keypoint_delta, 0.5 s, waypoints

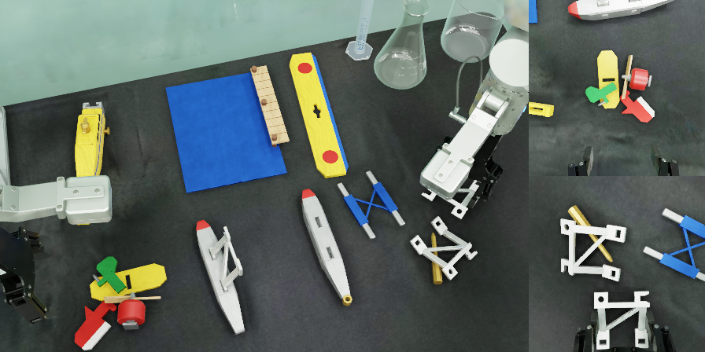R 268 790 473, -10 99 -13, -79 0 62, 55. L -263 725 302, 20 98 6, 25 0 -97, 71. Camera 821, 0 85 53, 100 0 0

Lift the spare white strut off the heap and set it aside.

R504514504471500528534500478 L500500500500500500500500500
